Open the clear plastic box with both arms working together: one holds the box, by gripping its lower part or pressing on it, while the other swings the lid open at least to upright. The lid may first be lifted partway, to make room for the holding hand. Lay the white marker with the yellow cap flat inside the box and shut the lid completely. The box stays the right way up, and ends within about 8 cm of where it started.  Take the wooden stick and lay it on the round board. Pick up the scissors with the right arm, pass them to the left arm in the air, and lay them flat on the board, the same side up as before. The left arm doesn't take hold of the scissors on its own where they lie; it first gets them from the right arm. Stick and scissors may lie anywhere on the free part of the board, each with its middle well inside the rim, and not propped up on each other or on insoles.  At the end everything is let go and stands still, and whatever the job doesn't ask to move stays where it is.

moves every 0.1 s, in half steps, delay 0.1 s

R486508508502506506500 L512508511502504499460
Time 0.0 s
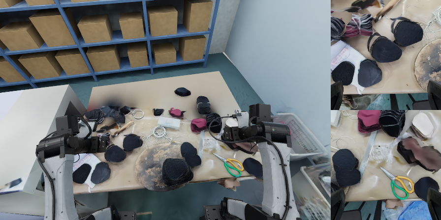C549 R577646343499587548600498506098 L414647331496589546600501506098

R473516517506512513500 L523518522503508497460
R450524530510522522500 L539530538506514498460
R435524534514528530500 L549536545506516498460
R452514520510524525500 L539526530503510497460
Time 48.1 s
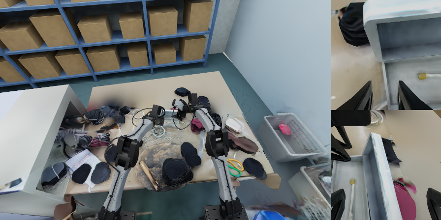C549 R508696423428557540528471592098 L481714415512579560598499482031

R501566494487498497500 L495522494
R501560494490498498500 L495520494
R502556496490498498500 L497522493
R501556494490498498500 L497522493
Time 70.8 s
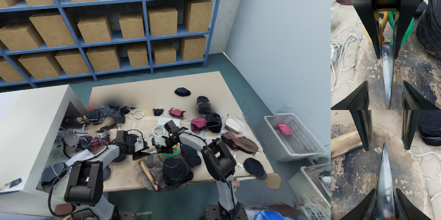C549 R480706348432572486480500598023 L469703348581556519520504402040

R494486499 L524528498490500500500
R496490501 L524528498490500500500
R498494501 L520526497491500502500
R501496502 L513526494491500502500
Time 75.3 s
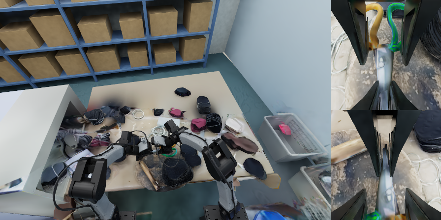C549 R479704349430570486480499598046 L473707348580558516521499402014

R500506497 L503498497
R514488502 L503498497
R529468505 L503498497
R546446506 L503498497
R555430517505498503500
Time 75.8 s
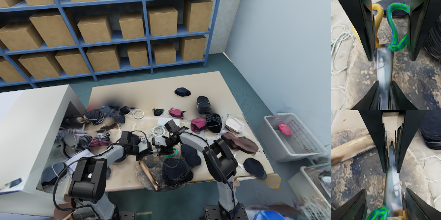C549 R483702346432571484480504598046 L473707348580558516520499402014

R550432524508498504500
R547430526512496506500 L502508499
R550428524513496507500 L500520500
R546430522513496507500 L500528497
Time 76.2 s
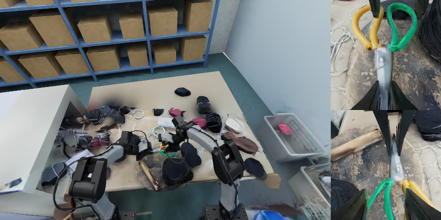C549 R494692347432572483482505598046 L474707349581557517520501402014

R550426524513496507500 L498538491
R548430521512494506500 L497544487495500504490
R546434522513494507500 L497546484494500505490
R529450523515494506500 L497536484494500505490
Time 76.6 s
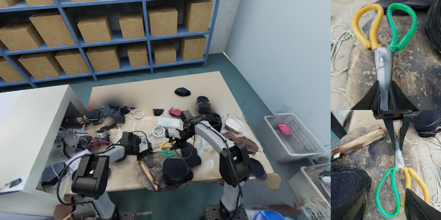C549 R502684348432571483482506598046 L474711349581556517520501402014

R523458520515496506500 L496530485495498507490
R523462515511496504500 L497528487495498507490
R525460516508498504500 L497530487493498508490
R522460518511498504500 L496530485493498508490
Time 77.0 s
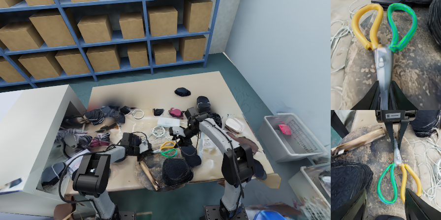C549 R507679349431571484481504598046 L473713349580557517520501402014

R517466517511496504500 L497528487495498509490
R514468514511496504500 L499526486495498509490
R514470514511498504500 L499526486493500508490
R514472514508498504500 L497526484493498508490
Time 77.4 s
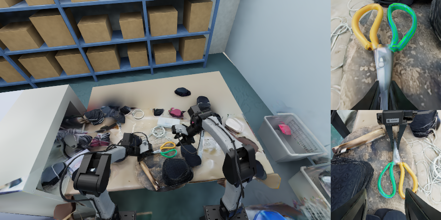C549 R509677349431571484480503598046 L474714349580558517520501402014

R514472514508498504500 L497526487493498508490
R510474515508498504500 L497522487495498507490
R506480513508498504500 L497522487495498507490
R503484513507498502500 L497520487495498507490
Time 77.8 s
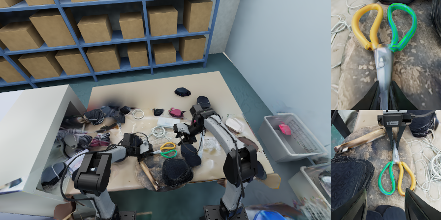C549 R511675349431571484480502598046 L474715349579559517520501402014

R503486513507500502500 L496520485495498507490
R503486513507500502500 L497520484494500505490
R503488513507500502500 L497520484494500505490
R503490510 L498516488495500504490
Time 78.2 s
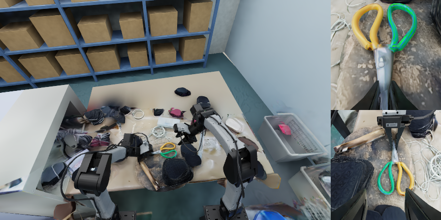C549 R511674350430570486480500598046 L473716348578560516520500402014

R501494504 L498510491
R500496503 L499506496
hold
hold
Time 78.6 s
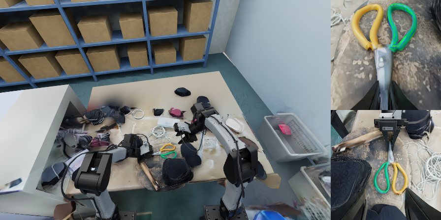C549 R511673351430570486480499598046 L473717348578561516520500402014

hold
hold
L500500500500500500518
L500500500500500500518
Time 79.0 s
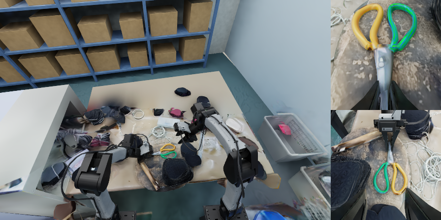C549 R511673351430570486480499598046 L473717348578561516520500402017

L500500500500500500514
hold
L490476498
L481450495
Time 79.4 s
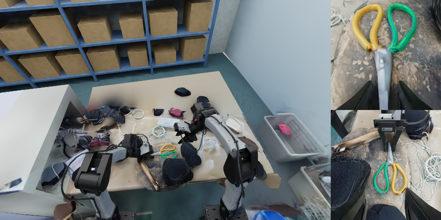C549 R511673351430570486480499598046 L473717346578561513519496402031

L462410500
L443372515516498500500
L431348530527498499500
L429344529530500499500
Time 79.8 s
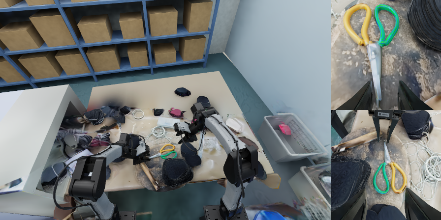C549 R511673351430570486480499598046 L465703342577563509521488403031

L428354519527502499500
L426358516528504500500
L448396519531504501500
L472434523532504502500
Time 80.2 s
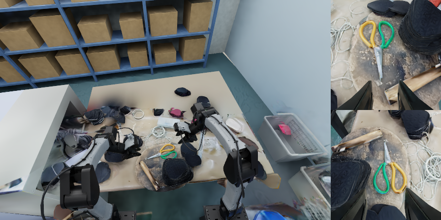C549 R511673351430570486480499598046 L455687342578562511521492402031

L488462514522502502500
L492468512516500500500
L492468512513498500500
L492468512513498500500
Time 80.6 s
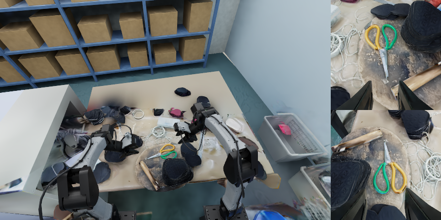C549 R511673351430570486480499598046 L455686343578561512519495402031

L492472509511498501500
L494480505508498501500
L497492503
hold
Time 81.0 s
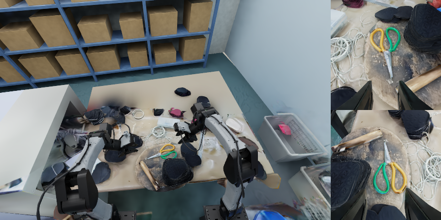C549 R511673351430570486480499598046 L454682344578561516520501402031

hold
hold
hold
hold
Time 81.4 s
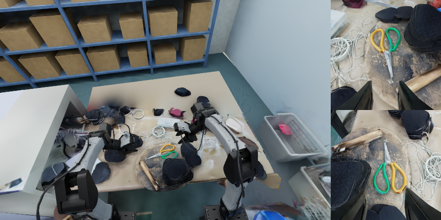C549 R511673351430570486480499598046 L454682344578561516520501402031

hold
hold
hold
hold
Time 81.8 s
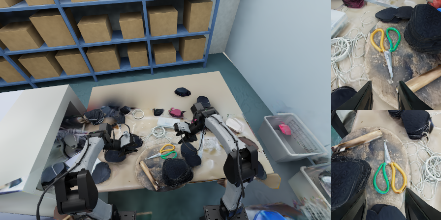C549 R511673351430570486480499598046 L454682344578561516520501402031

hold
hold
hold
hold
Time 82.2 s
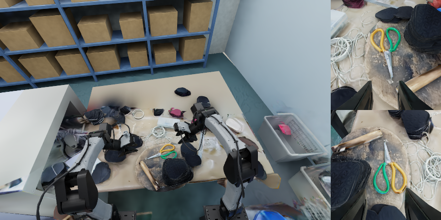C549 R511673351430570486480499598046 L454682344578561516520501402031

done
